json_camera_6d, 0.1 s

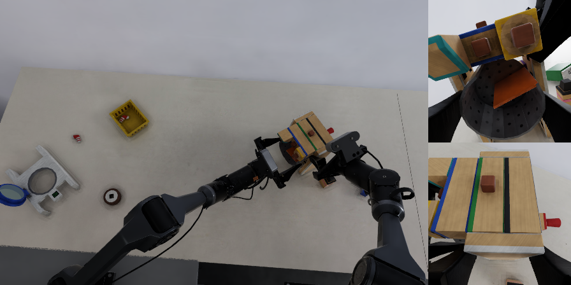R 312 32 870, -34 -29 90, 88 -44 19, 63. L 227 29 915, 88 -44 19, 45 89 -3, 87. Camera 966, 0 -39 -92
{"right": {"position": [0.312, 0.032, 0.870], "rotation": [-0.340, -0.850, -0.403, 0.877, -0.441, 0.189], "gripper": 0.063}, "left": {"position": [0.227, 0.029, 0.915], "rotation": [0.150, -0.115, -0.982, 0.453, 0.891, -0.035], "gripper": 0.087}}

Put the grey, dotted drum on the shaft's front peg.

{"right": {"position": [0.294, 0.044, 0.876], "rotation": [-0.342, -0.856, -0.388, 0.855, -0.455, 0.250], "gripper": 0.022}, "left": {"position": [0.232, 0.027, 0.908], "rotation": [0.134, -0.109, -0.985, 0.452, 0.891, -0.037], "gripper": 0.046}}
